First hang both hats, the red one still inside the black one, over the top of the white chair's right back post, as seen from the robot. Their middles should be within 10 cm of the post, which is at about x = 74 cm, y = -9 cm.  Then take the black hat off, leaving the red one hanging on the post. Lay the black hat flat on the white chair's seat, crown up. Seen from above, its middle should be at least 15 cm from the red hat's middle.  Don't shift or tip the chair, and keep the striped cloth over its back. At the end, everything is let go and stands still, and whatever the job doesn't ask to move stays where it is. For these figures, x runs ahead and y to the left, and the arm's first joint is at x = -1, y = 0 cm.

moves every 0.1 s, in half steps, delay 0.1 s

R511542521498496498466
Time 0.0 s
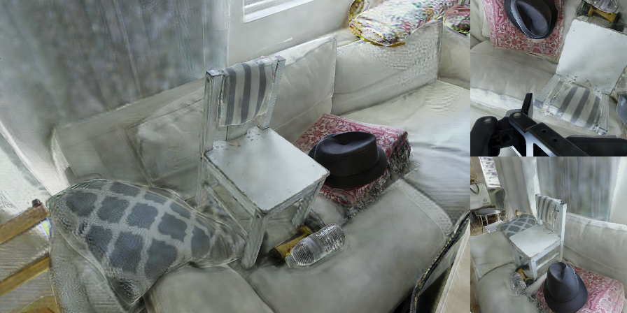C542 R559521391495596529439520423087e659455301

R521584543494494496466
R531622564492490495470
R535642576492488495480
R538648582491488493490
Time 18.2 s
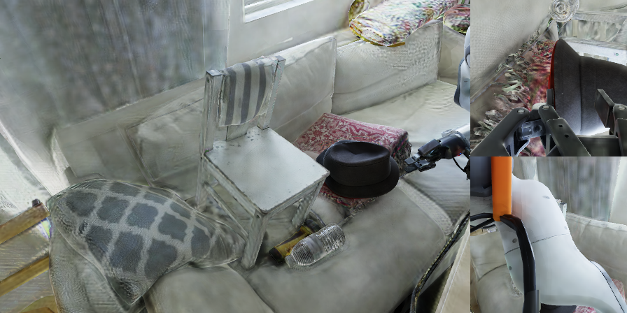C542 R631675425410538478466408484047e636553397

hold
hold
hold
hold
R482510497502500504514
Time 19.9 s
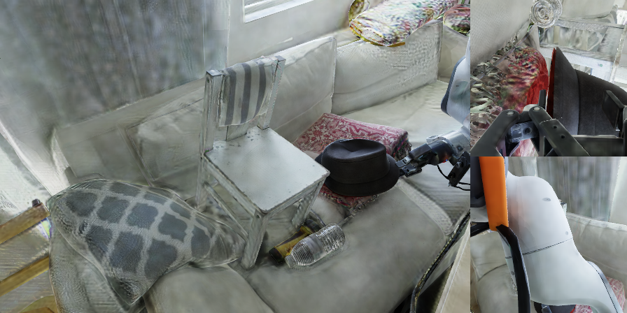C542 R619673419407525473480404480061e640552398

R467432480512494535500
R473454486510496525500
R479474491507498516500e514492501
R488488495505498508500e512492501
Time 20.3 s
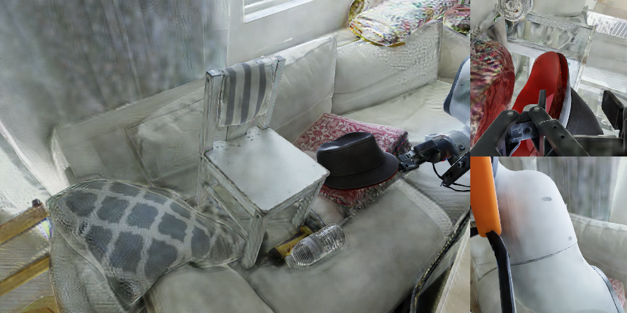C542 R615664417405511471496403475061e644550398

R492494497
R496498500
hold
hold
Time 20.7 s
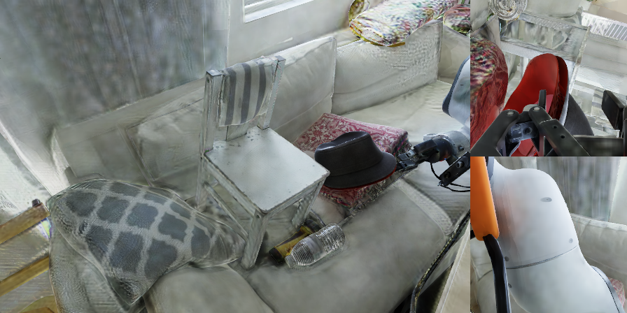C542 R614662417405509470499403475061e645550398

R496502498
R498504500
R498504500
hold
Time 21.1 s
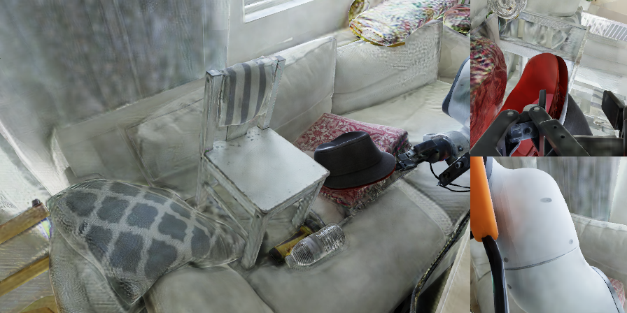C542 R614662417405508470500404474061e646550398

hold
hold
hold
hold
R500498498500502500460
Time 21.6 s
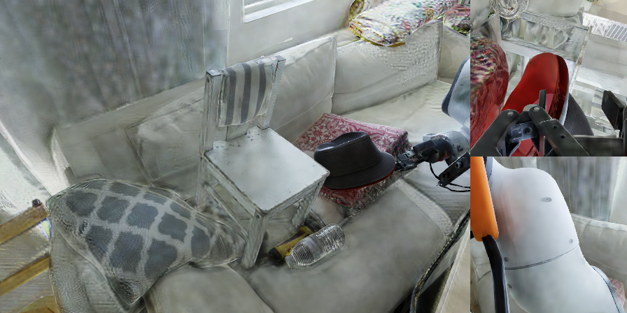C542 R614663417405509470499404474061e646550398

R500498498500502500460
R500498498500502500460
R500500500500500500460
R500500500500500500462
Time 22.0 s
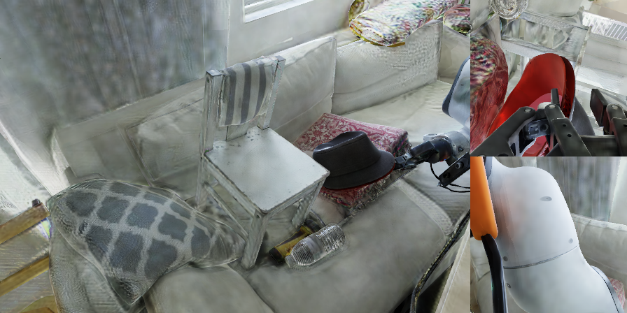C542 R614663416405509471499404474033e646550398

R500500502500500500472
R500500500500500500481
R500500500500500500491
hold
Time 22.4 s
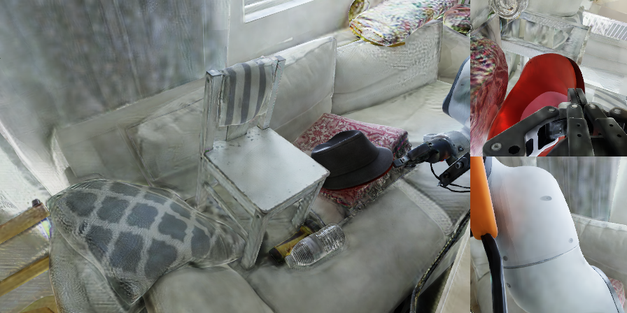C542 R614663416405509471499404474003e646549398

hold
hold
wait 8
R500500500500500500540
R500500500500500500540
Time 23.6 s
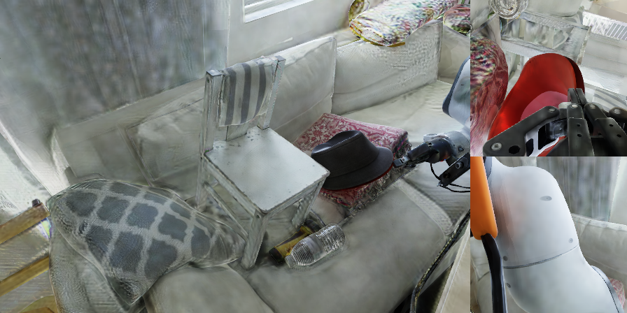C542 R614663416405509471499404474004e646549398

R500500500500500500540
R500500500500500500534
R500500500500500500525
R500500500500500500516
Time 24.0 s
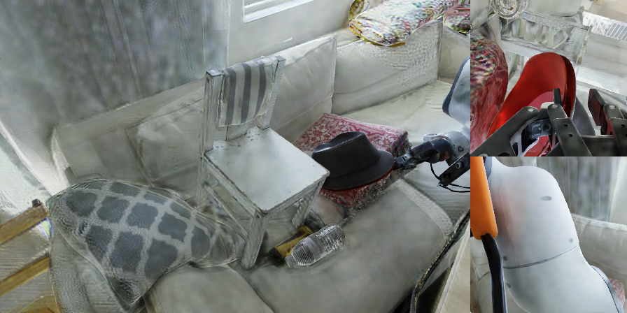C542 R614663416405509471499404474038e646549398

R500500500500500500507
hold
hold
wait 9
R492500501496502506487
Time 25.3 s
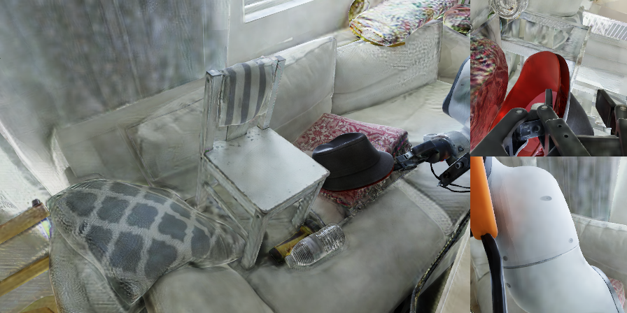C542 R614663416405509471499404474049e646549398

R486500503493504511487
R480502503489504517490
R476504504485506521500
R476508506484506523500e551560482
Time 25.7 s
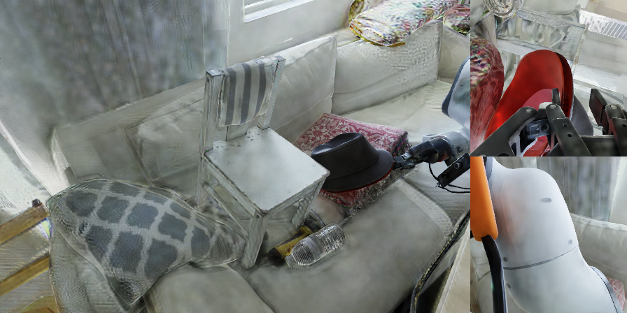C542 R612661416404506471501403475036e646550398

R478510508482508525500e559566480
R481510509482506525500
R486508507484504525500
R494506504487500519500
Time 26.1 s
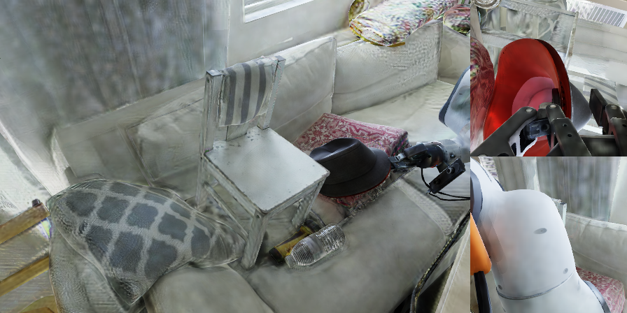C542 R608662417403495476510402481036e650556397

R498506502491498515500
R502504502495496508500
R502502504494496506500
R502502504494496506500
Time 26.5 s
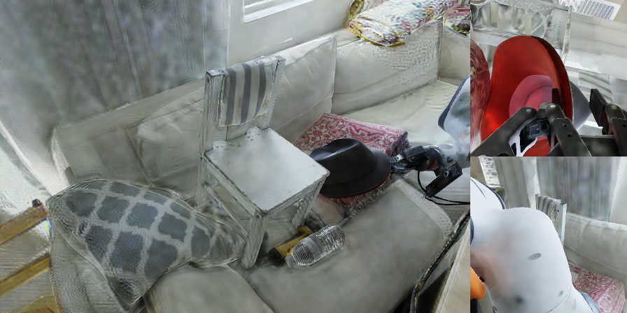C542 R607663417403490478514402484036e653560395

R502502502494496506500
R504504500496496506500
R504504500
R504502502
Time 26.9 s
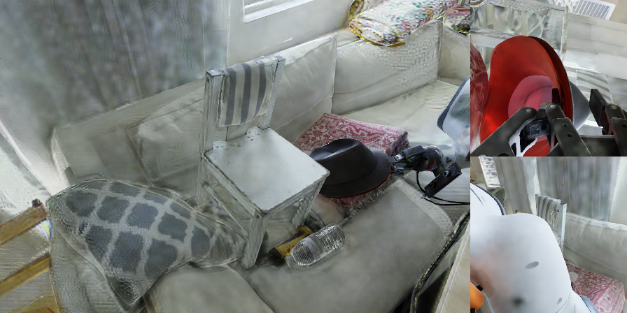C542 R607663417404487477516402486036e654562394

hold
hold
hold
hold
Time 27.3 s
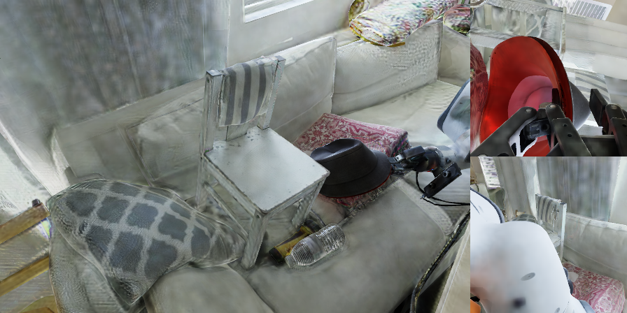C542 R608663417404486476518403486036e655564393

hold
hold
hold
R498498498500500498463
R498498498500500498463
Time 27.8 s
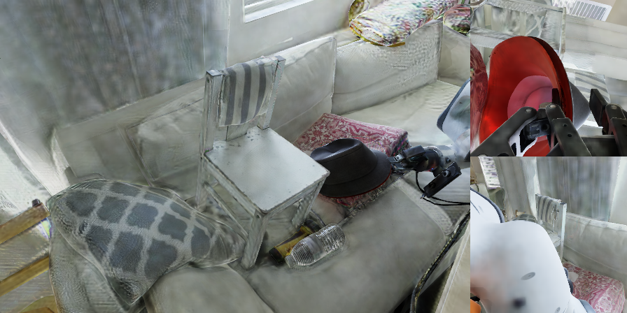C542 R608663417404486476518403486035e655564393

R498498498500500498467
R498498498500500498477
R500498498500502498486
R500498498500502498491
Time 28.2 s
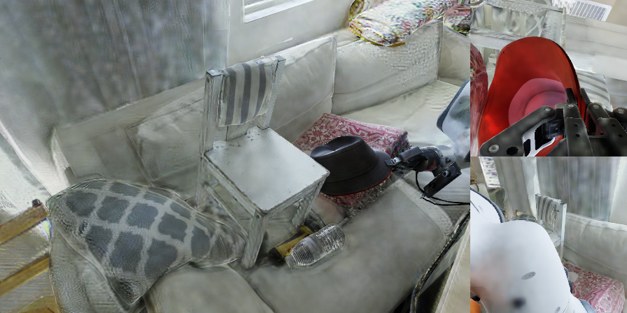C542 R608663417404486476518403486008e655564393

R500498498500502498491
R500500500502500498491
hold
R500504502
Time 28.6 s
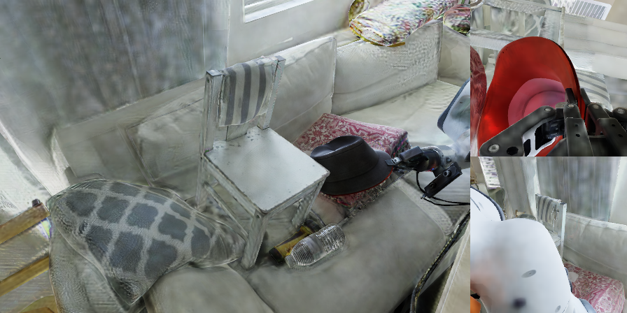C542 R608662417404486476518402487008e655563394

R500504502
R500504502
R500504502
R500504502
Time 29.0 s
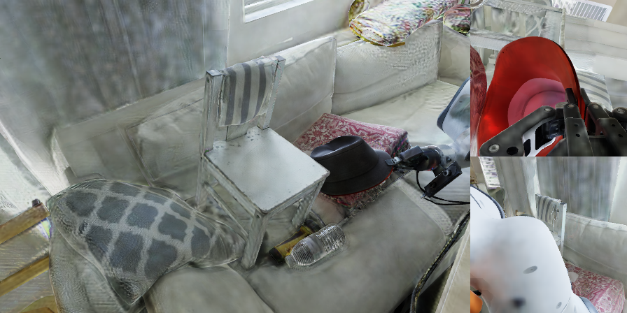C542 R608662417404486476517402487008e654563394

R500504502
R500504502
R500504502
R500504502
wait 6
R487486513502506506491e502496502
R457440543516520523491e502482506
R416372586531540548491e505460514
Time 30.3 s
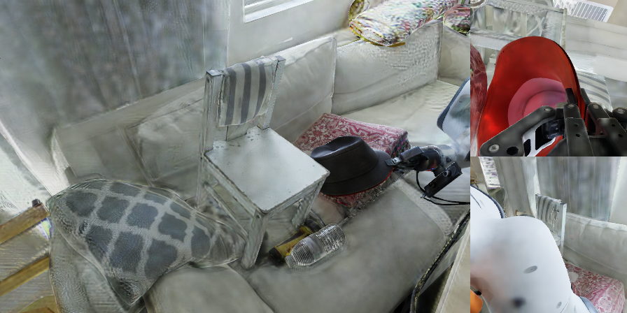C542 R607662417404486476517403485008e654562394

R386290626547558571491e507434520
R413312598536546562491e509440517
R423268606543554569491e511422519
R439232606547564575491e515410519
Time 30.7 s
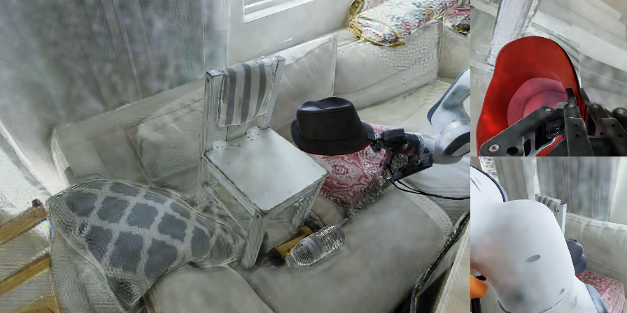C542 R591642433406465492535415461008e654557396

R465280581536554562491e519428513
R475272574534554560492e519420513
R490286559532552556492e519424509
R501314548527544548492e519436507
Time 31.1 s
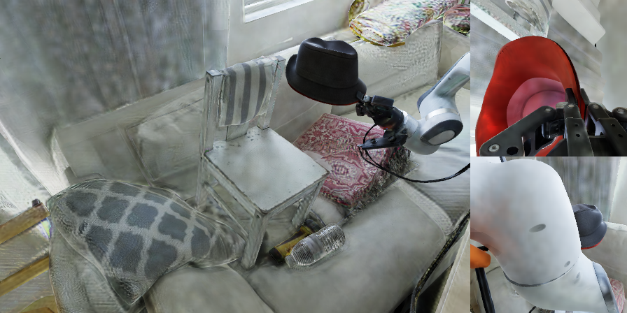C542 R581612447420440506543437435008e654547398

R512372525516530533492e514454503
R521424509509516519492
R528456500505510514492
R530468498503508512492
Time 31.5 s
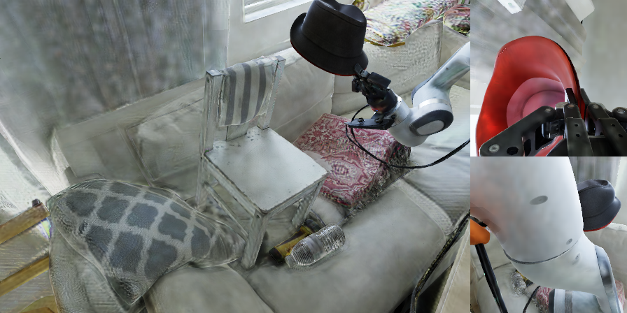C542 R578596452430429510541449425008e655542399

R528470500503506512492
R524470500503506510492
R518474501503504508492
R510482501
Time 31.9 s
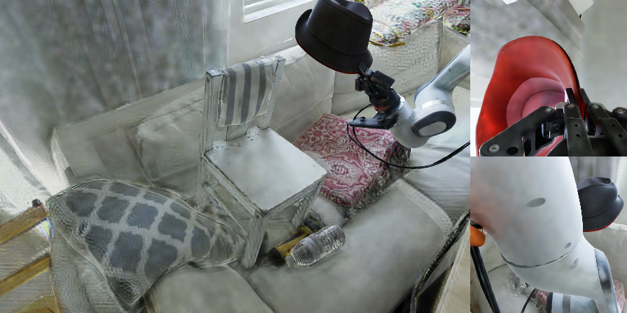C542 R581594452433427512541450423008e656541399

R502488502
R498496500
hold
hold
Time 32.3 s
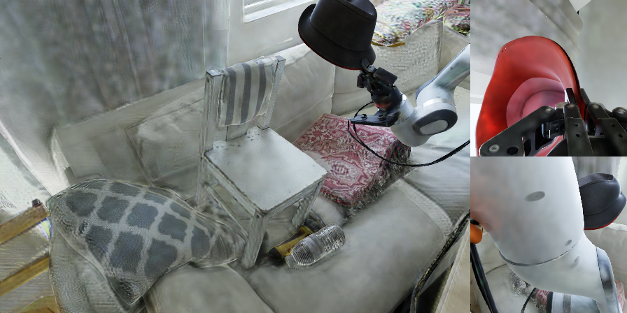C542 R582592452434426512541452423008e656540399

R498504500
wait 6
R475488492486504503492
R451472485472510508492
R426458477461516511492
R412448470453518511492
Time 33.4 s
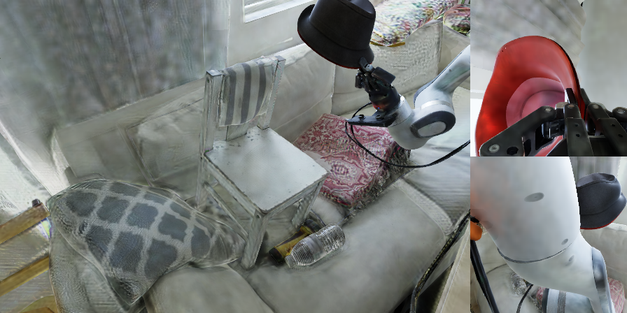C542 R579590452437424518540448424008e656538399

R411442464451518509492
R415438464448516508492
R423438465448516508492
R428438467450516507492
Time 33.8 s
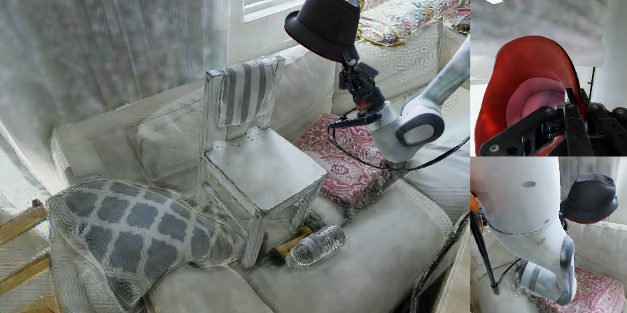C542 R565584448447426542538435435008e653531399

R430438467450516507492
R430438469450516507492
R430438469450516507492
R430438469453514509492
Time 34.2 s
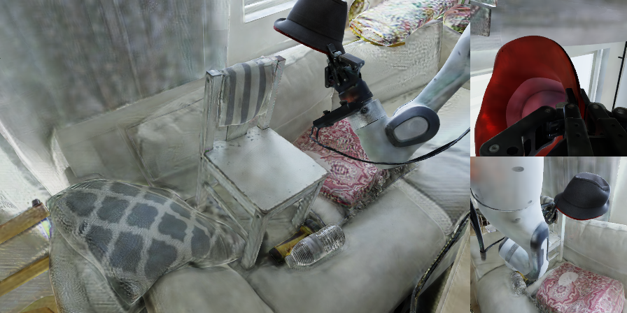C542 R553576443457437565537422449008e653524399

R430438471455514511492
R430440475455514511492
R428442479455516513492
R429446481453518515492e515570507
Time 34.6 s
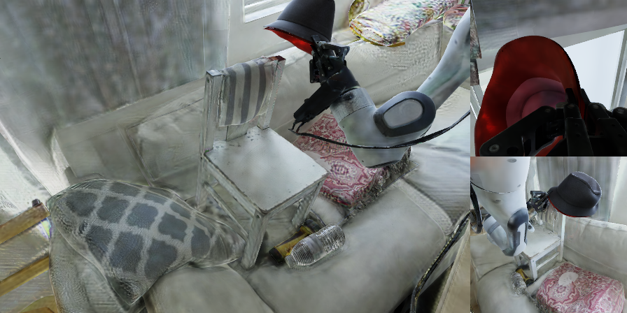C542 R541568438466453582537414466008e652522399

R427464481453518517492e501612508
R427482483451520521492
R437524486457520523492
R441554488465518522492
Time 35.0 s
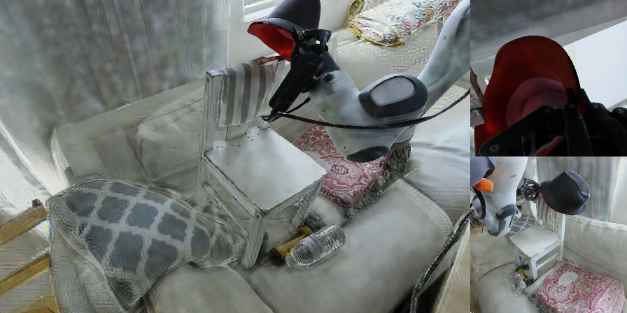C542 R528561431473470592541410483008e649530399

R452574495473516522492e431626491
R460578501479516521492e433608487
R477566514482516523492
R490554525486514527492
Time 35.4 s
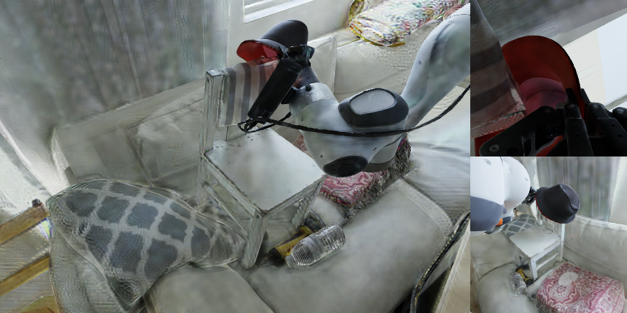C542 R520571425479483596547412494008e641544399

R498530530492512523492
R504508532497510518492
R504500530501508512492
R506498526501506510492
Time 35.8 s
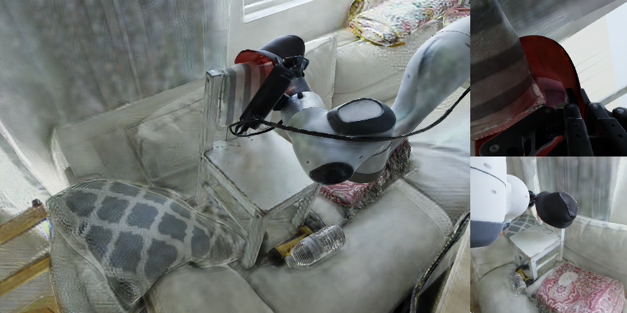C542 R519577425483487598552415498008e637551398

R506498524503506510492
R506498524503506510492
R504496522503506508492
R501494514502504506492
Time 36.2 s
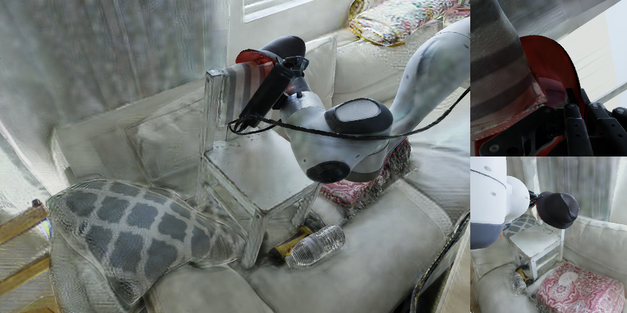C542 R520577427485487598554416497008e637552398

R498490504
R498492498
R498494496
R498496496
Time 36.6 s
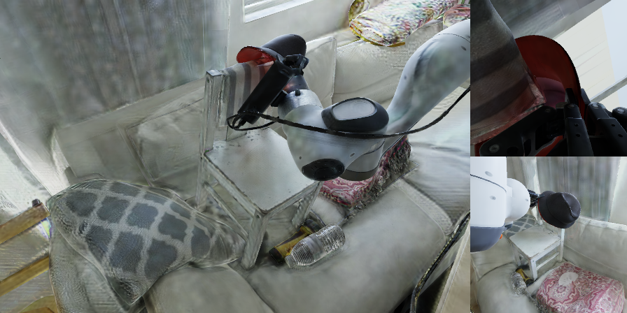C542 R520577429487486598556417496008e637553397

hold
hold
hold
hold
R500498500500498500538
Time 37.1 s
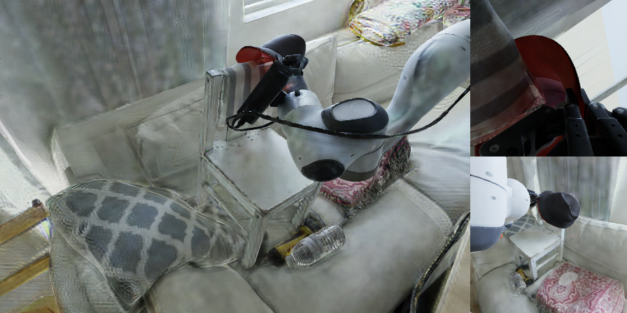C542 R520577428486486598556417496008e637553397

R500498500500500500538
R500500500500500500536
R502502500500500498527
R502504500500500498517
